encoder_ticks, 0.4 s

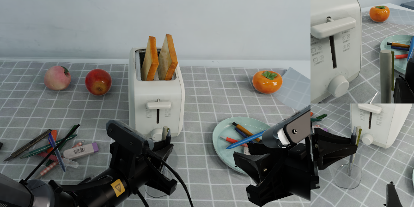R joints 35 58 -29 -18 7 17, 261 -130 195, 71 44 -55, 53 -84 2, 27. L joints -41 108 -35 0 -58 -6, 336 -5 116, 73 -65 -23, -65 -76 6, 9. Camera 16 29 525, 74 -3 -67, -1 -100 3
2442,2704,1722,1844,2133,2240,27,1580,3282,1655,2052,1391,1980,9

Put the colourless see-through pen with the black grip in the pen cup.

2442,2704,1722,1844,2133,2240,28,1579,3282,1655,2052,1391,1979,28
